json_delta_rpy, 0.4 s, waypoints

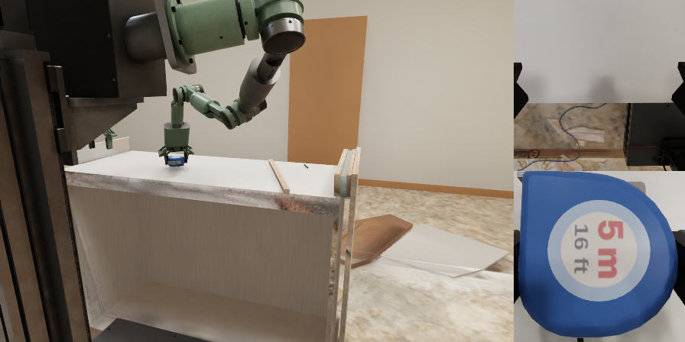R 531 169 27, 39 32 -86, 64 -76 0, 68. L 406 446 89, 0 -3 -100, 2 -100 3, 75. Camera -641 -582 335, 92 30 -25, 31 -95 0

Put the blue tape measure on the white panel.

{"right": {"position": {"x": -0.7, "y": 1.1, "z": -13.2}, "rotation": {"roll": -0.2, "pitch": 0.1, "yaw": 0.5}, "grip": 1.00}, "left": {"position": {"x": 1.5, "y": -1.8, "z": 0.1}}}
